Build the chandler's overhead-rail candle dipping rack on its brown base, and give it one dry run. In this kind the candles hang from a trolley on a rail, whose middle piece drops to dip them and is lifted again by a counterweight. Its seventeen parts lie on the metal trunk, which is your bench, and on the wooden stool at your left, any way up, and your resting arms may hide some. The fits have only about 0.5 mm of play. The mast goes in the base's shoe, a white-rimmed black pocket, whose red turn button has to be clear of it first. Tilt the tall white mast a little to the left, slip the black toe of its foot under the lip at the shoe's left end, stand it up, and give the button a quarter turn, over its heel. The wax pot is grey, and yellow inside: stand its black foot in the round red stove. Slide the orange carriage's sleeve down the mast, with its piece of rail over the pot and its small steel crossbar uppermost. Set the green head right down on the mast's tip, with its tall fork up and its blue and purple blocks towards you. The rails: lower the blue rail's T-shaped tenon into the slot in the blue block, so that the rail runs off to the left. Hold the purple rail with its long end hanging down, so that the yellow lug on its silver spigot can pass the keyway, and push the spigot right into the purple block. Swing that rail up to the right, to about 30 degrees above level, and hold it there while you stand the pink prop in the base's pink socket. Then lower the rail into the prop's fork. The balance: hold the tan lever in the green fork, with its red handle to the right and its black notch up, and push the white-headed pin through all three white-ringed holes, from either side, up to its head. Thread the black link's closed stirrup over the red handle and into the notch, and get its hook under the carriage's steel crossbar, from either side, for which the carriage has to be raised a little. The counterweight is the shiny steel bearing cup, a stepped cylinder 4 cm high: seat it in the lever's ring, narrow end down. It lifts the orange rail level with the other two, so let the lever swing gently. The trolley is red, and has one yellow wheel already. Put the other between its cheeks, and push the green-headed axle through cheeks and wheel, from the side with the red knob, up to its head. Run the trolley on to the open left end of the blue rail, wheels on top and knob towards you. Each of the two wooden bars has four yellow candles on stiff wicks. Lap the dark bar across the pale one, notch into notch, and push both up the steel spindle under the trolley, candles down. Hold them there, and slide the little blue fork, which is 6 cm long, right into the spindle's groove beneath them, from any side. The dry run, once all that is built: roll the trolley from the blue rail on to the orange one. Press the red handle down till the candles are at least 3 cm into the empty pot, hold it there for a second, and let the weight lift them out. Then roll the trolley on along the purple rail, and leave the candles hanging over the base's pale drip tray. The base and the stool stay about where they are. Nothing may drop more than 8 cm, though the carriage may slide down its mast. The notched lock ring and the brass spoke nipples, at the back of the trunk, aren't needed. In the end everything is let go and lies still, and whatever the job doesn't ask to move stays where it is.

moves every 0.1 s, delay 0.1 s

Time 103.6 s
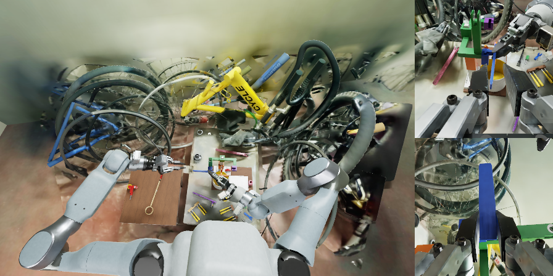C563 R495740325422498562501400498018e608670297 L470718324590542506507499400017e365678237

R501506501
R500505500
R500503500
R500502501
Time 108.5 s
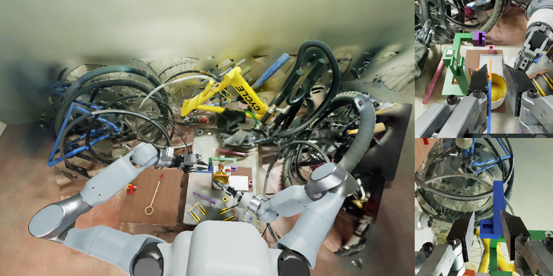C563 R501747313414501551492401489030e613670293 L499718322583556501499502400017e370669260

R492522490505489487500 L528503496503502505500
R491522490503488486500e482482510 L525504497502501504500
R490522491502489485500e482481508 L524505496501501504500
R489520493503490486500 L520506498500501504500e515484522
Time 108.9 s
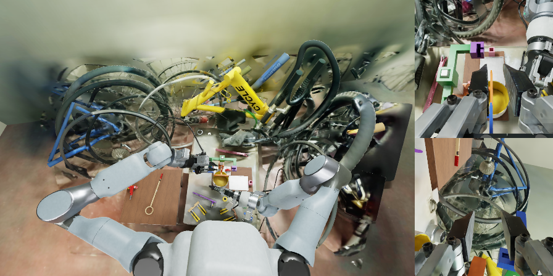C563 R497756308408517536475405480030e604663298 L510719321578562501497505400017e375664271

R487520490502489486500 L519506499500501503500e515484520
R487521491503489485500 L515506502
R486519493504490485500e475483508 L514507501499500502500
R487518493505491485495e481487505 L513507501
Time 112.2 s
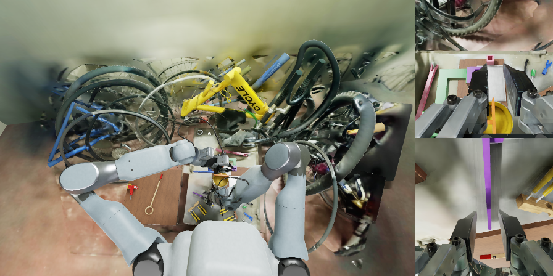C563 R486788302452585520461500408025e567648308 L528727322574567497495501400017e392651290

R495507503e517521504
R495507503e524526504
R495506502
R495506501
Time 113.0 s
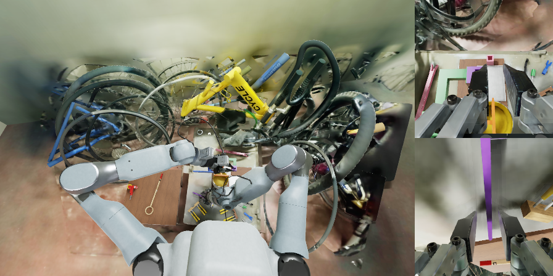C563 R483793303451585520461500408025e576662310 L528727322574567497495501400017e392651290

R500500501500500500475
R501500501500501500485
hold
hold
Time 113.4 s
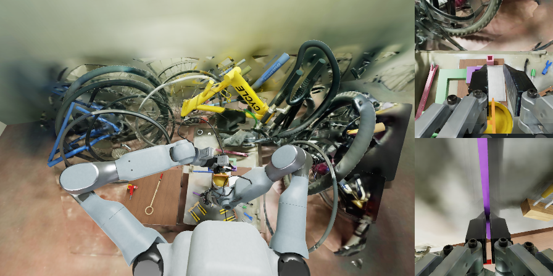C563 R483793304451585521460500408005e576661310 L528727322574567497495501400017e392651290

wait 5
R500486500
R501471500499501500496
R501469500497503502496e531491489
R503475498494505504496e538501488
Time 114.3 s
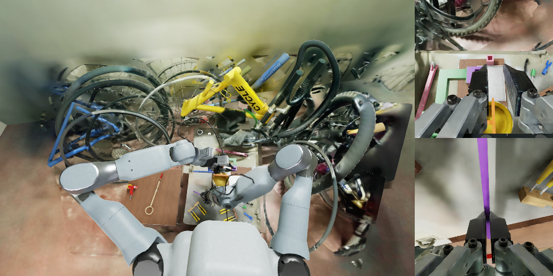C563 R484787304452585520458498409005e580658308 L528727322574567497495501400017e392651290

R505484495490509506496
R507489494488511507496
R510492495487512506496
R510493495487512506496
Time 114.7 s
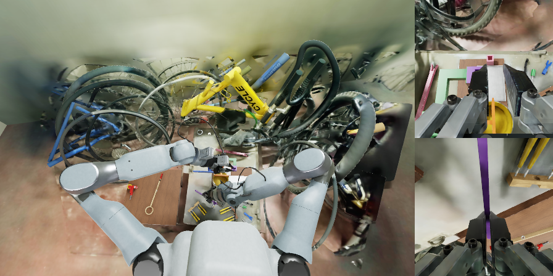C563 R488780302447584513445478419005e596659302 L528727322574567497495501400017e392651290

R509492496487512505496
R510492496487512505496
R510491497487511505496
R511493498487511504496
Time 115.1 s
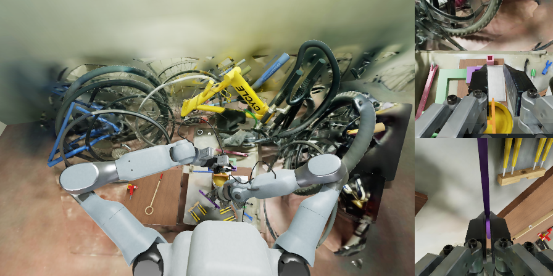C563 R491778300443582507435461434005e605660297 L528727322574567497495501400017e392651290

R510492501487512504496
R510492501487512504496
R509493501487512503496
R509494501487512503496
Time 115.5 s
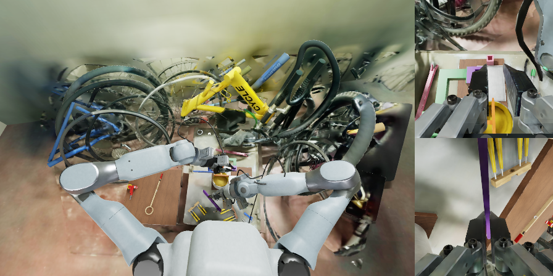C563 R496775298440580500428446456005e614661291 L528727322574567497495501400017e392651290

R509494501487512503496
R510495501487512503496
R510495501487511503496
R510496501486512502496
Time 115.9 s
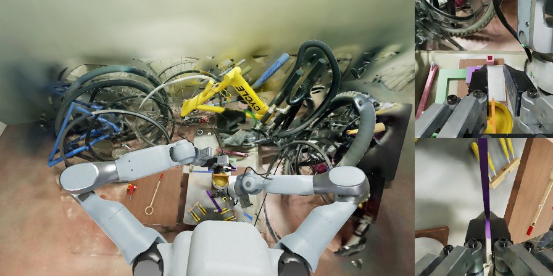C563 R499773297436577495425436481005e620663286 L528727322574567497495501400017e392651290

R510496502486512502496
R510497502487512502496
R510498502487512501496
R509498501486512501496
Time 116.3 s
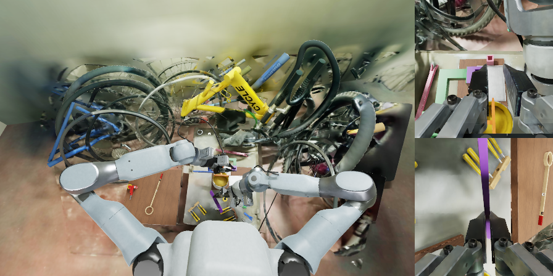C563 R503771296432573491426433509005e624663281 L528727322574567497495501400017e392651290

R509497502487512502496
R510498503487512502496
R509498502486512501496
R509498503487512501496
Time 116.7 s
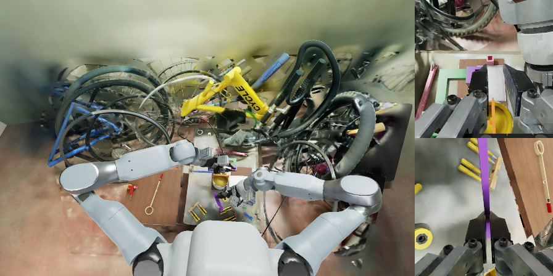C563 R506770296429569488432436536005e627664277 L528727322574567497495501400017e392651290

R509498503487512502496
R510499504487512502496
R510499505487513501496
R510499505487513501496
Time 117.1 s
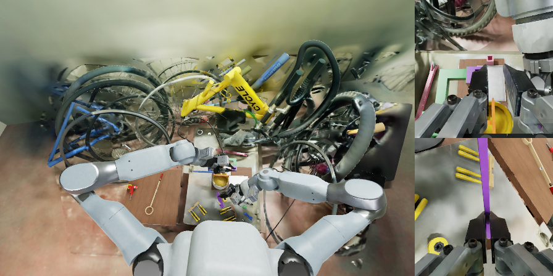C563 R509768297425565487442444560005e630665273 L528727322574567497495501400017e392651290

R511498506487513502496
R513498508487513502496
R514498510488513501496
R515497512489514501496
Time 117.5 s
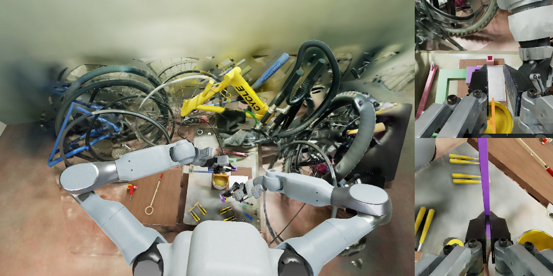C563 R514767298421560490457458580005e633666269 L528727322574567497495501400017e392651290

R516497515489514501496
R517497517488514501496e505497489
R517496520489514501496
R518497520489514501496
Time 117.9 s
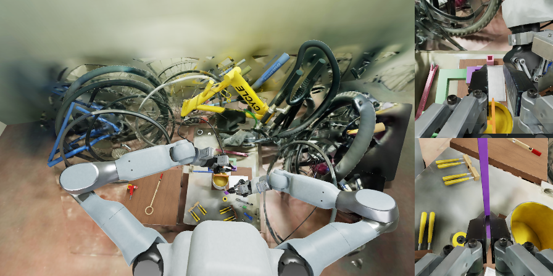C563 R519766304418557495476473593005e635665264 L528727322574567497495501400017e392651290

R512499512494509500496
R510499511495508500496
R509497512493509501496
R510498512493508501496
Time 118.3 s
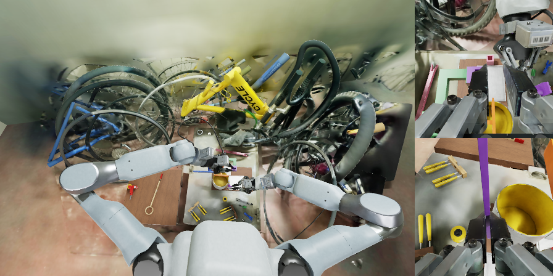C563 R524765309417556501490484598005e637665260 L528727322574567497495501400017e392651290

R507500508497505501496
R506500507498504500496
R506499507497505500496
R506499508496505500496
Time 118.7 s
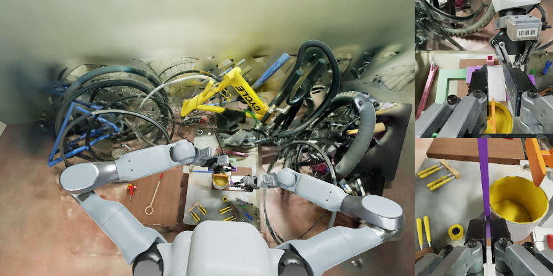C563 R526764311417555504499491600005e638666258 L528727322574567497495501400017e392651290

R506499508496504501496
R506499508497504501496
R506499508497505500496
R504500505498503500496
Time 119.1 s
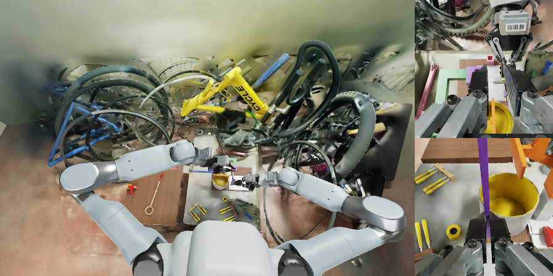C563 R528764314417555506505497600005e638666258 L528727322574567497495501400017e392651290

R502499503
R501500502
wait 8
R499500501
R498499501501500501496
R498499501
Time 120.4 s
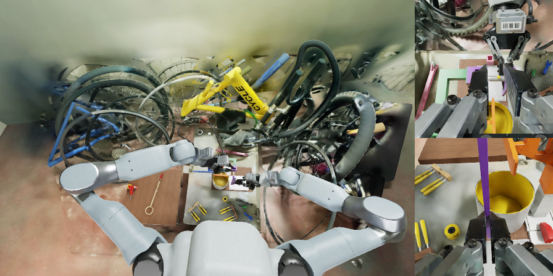C563 R529764315416555507507498600005e638666257 L528727322574567497495501400017e392651290

R499500502
R500499504
R500499506
R500499507
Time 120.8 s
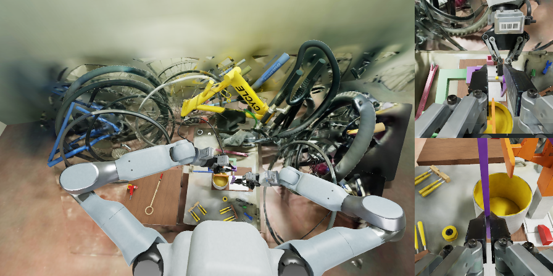C563 R529764316416554507507497600005e638666258 L528727322574567497495501400017e392651290

R501499507
R501499505
R500500505
R500499507
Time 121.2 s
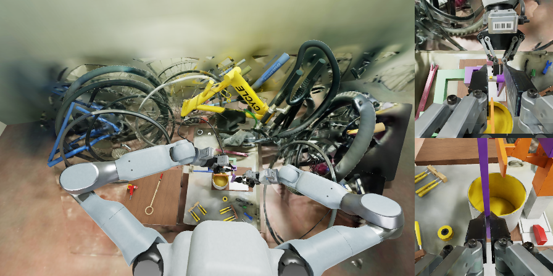C563 R529764318416554507507497600005e637666260 L528727322574567497495501400017e392651290

R500500500
R500500500
R499500498
hold
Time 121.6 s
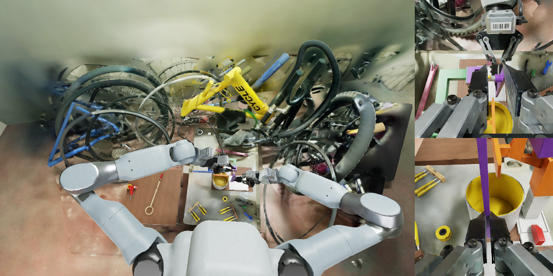C563 R529764319416554507507497600005e637666260 L528727322574567497495501400017e392651290

hold
R500500501
R500500503499499500496
R500500506
R501500507
R501500506
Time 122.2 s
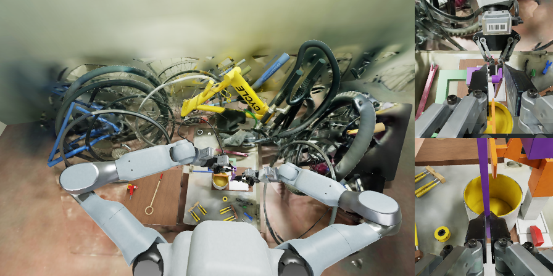C563 R529764320416554506506498600005e636666262 L528727322574567497495501400017e392651290

R501500506
R501500506
R501500506
R501500504
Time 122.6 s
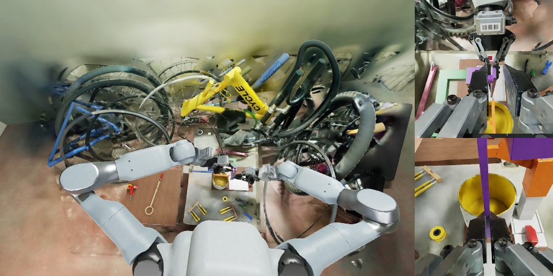C563 R529764322416554506506498600005e635665264 L528727322574567497495501400017e392651290

hold
hold
hold
R500500500500500499514
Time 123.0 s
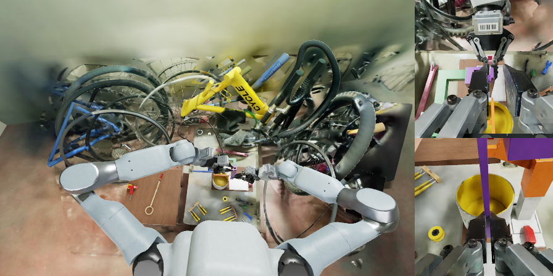C563 R529764323416554506506498600005e635665264 L528727322574567497495501400017e392651290

R500500500500500499506
hold
hold
hold
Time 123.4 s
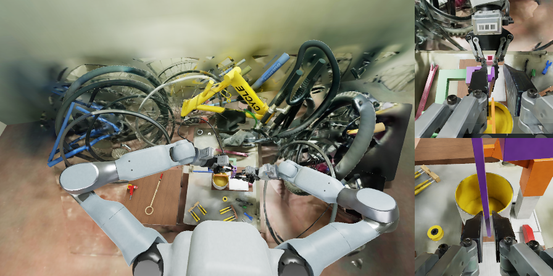C563 R529764323416555506506498600011e635665264 L528727322574567497495501400017e392651290

hold
R496499500
R493498500
R492497499500499501500
R493497499
R493497500
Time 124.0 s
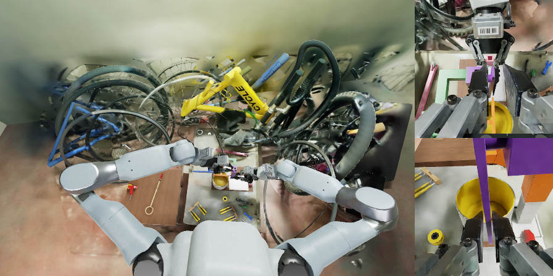C563 R527763323416554506505498600011e635665265 L528727322574567497495501400017e392651290

R492497499501500501500
R495498499
R498499498
hold
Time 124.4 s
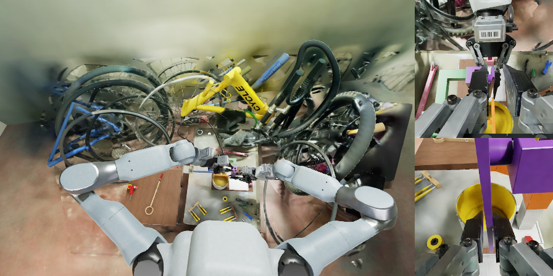C563 R525762323416554506505497600011e634665266 L528727322574567497495501400017e392651290

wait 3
R500500500500500500495
R500500500500500500495
R500500500500500500495
R500500500500500500495
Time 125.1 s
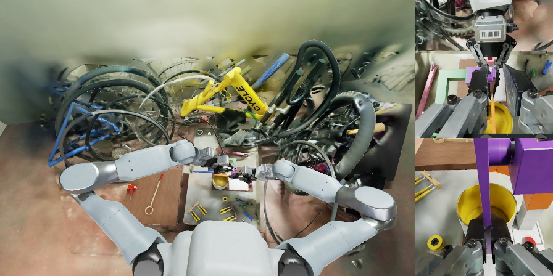C563 R525762323416554506505497600005e634665266 L528727322574567497495501400017e392651290

R500500500500500500495
hold
R500500500500500500509
hold
R508501500500500498500
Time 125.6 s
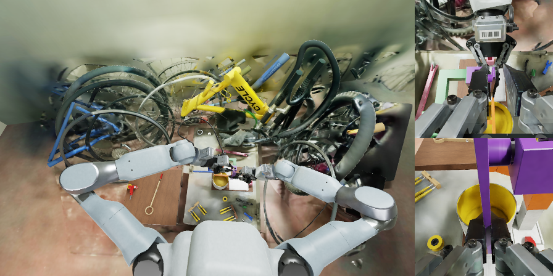C563 R525762323416554506505497600005e635665265 L528727322574567497495501400017e392651290

R516501499500500495500
R520500499499500493500
R520499499499500493500
R521498500500501493500
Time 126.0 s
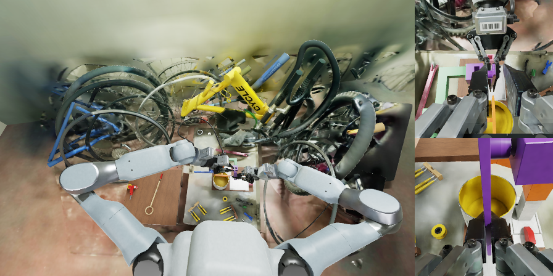C563 R530762322420559505504497600006e636663262 L528727322574567497495501400017e392651290

R521497501500501493500
R520494501500501493500
R519492503500501494500
R516488503501501494500
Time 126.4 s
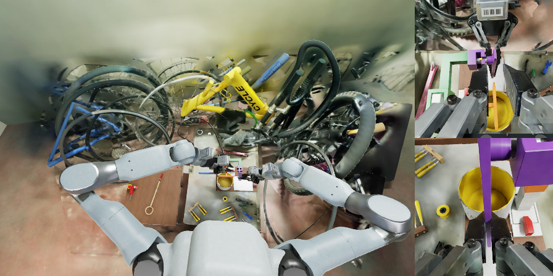C563 R538761321426567505505498600006e637660257 L528727322574567497495501400017e392651290

R515487503501501494509
R513484503501500494500
R513485503500500493500
R511485500500500494500
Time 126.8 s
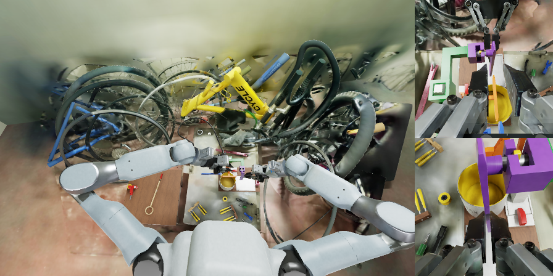C563 R544756321433574505505498600006e639658252 L528727322574567497495501400017e392651290

R510484500500500494500
R509483500500500493500
R507482500501500493500
R504481500501500494500
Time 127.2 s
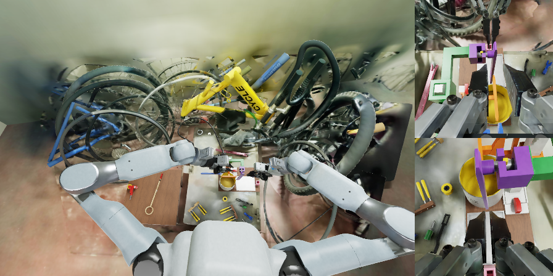C563 R548750321441580505505498600005e639654249 L528727322574567497495501400017e392651290

R503481499500500494500
R502481500500500494500
R500481500500500494500
R498481500500500493500
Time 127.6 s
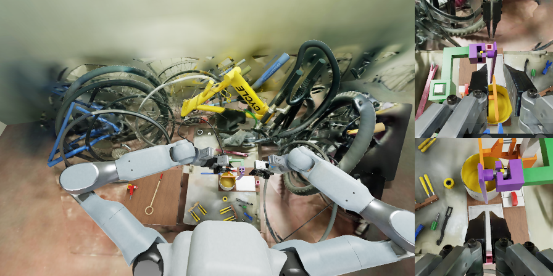C563 R550743321448585505506497600005e638650247 L528727322574567497495501400017e392651290

R497481500500499493500
R495481499500499494500
R495482500500500494500
R494482500500500494500e485471507
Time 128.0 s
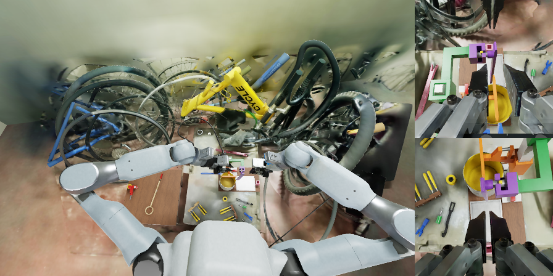C563 R549736321457590505505497600005e635643249 L528727322574567497495501400017e392651290

R493483501500500493500e481467508
R498491501500500495500
R499497500
hold
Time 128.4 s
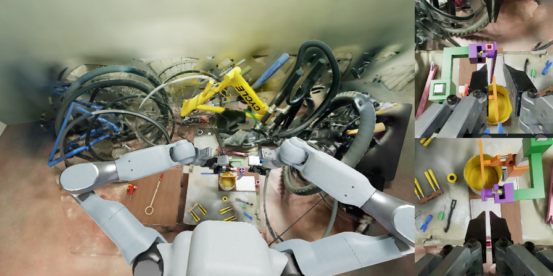C563 R546731321463593505505497600005e630635251 L528727322574567497495501400017e392651290

hold
R508513500500500500490
R516526500
R520533498
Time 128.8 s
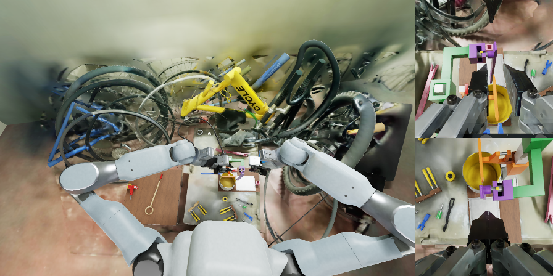C563 R548734321463593505504496600000e630636251 L528727322574567497495501400017e392651290

R512520498e500501500
R511520499499500501512e500500501
R516526501500500501512
R520533499499501501509
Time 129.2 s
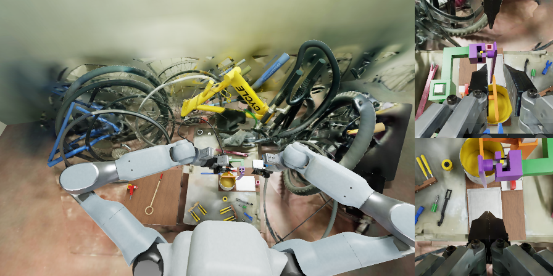C563 R554743321462592505504496600005e632639251 L528727322574567497495501400017e392651290

R519533498498501501515
R518533499498501501513
R518533499499500500509
R519534499499500500515
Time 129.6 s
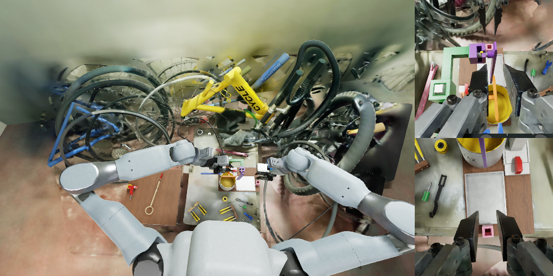C563 R562758321461592503503498600022e634645252 L528727322574567497495501400017e392651290

R518533499499500501513
R518531499499501501509
R512521499
R510517499
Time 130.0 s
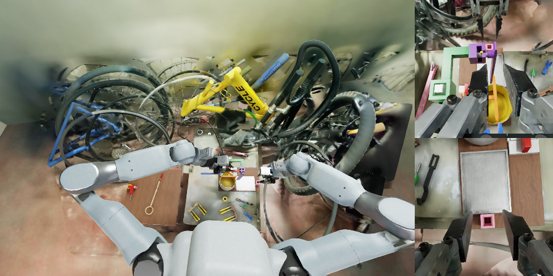C563 R567769320460592503503499600034e635649254 L528727322574567497495501400017e392651290

R510516500
R510516499
R508513500499500500500
R507510500
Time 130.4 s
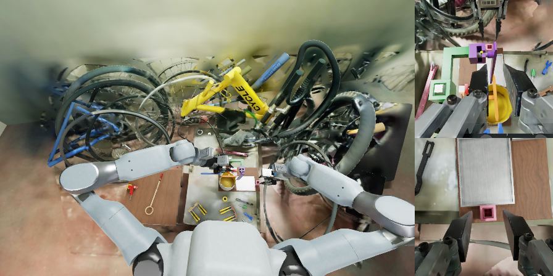C563 R570774320460591502504499600034e635651255 L528727322574567497495501400017e392651290

R507509500
R505508500
R505508500
R505507500
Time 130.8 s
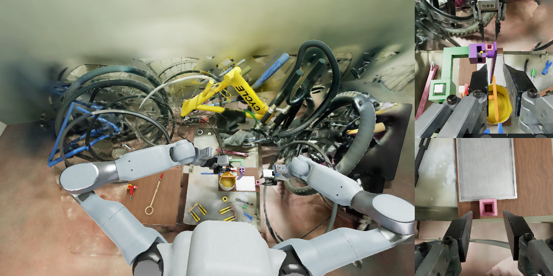C563 R572778320459591502503499600034e635652257 L528727322574567497495501400017e392651290

R505507500
R504504501
R502502501
hold
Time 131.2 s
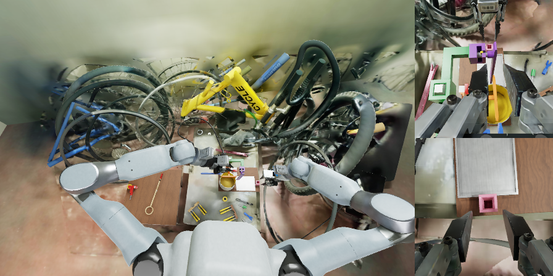C563 R573779320459591502503500600034e635653257 L528727322574567497495501400017e392651290

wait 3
R498506501500499501500
R495511501
R495512500
R496507500
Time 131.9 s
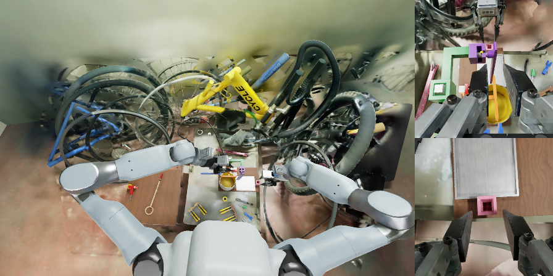C563 R572782320459591502503499600034e635653260 L528727322574567497495501400017e392651290

R497505501
R497506501
R497507500
R497506500
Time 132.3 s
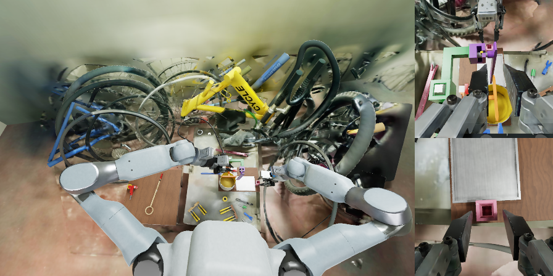C563 R571785320459591501502500600034e634654262 L528727322574567497495501400017e392651290

R497506501
R497505501
R499503500
hold
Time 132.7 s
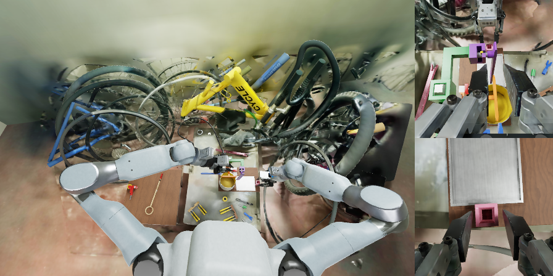C563 R570787320459591501502500600034e633655264 L528727322574567497495501400017e392651290

R500500500501499500465
R500500500501499500465
R499500500500500500477
R499500500500500500478
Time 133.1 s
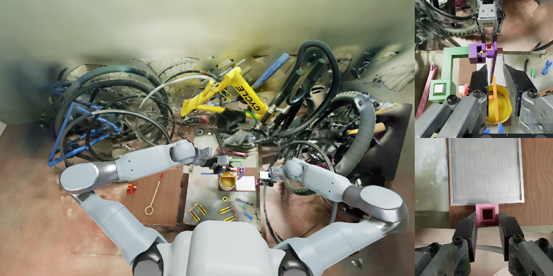C563 R570787320459591501502499600022e633655264 L528727322574567497495501400017e392651290

R500500500500500500478
R500500500500500500478
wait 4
R496500500
R492500500
R489500500500501500490
R500500500
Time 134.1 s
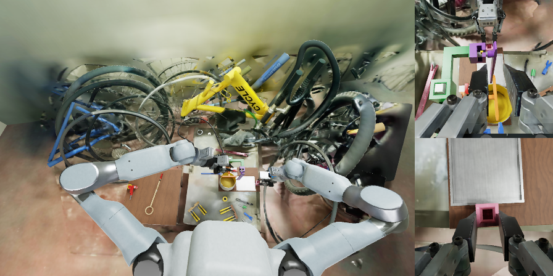C563 R570787320460591501502500600022e633655264 L528727322574567497495501400017e392651290

R500500500500500500490
R502501501
R502499501
R502499501
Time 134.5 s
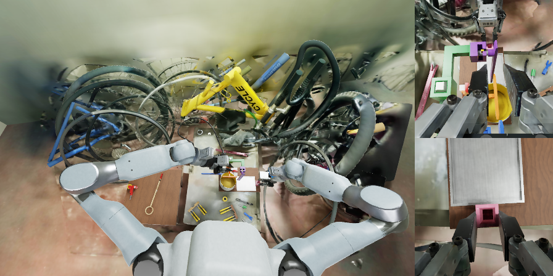C563 R570787320460592501503500600022e633655264 L528727322574567497495501400017e392651290

R502499501
R502499501
R502498501
R501497501500500499490
R500497501
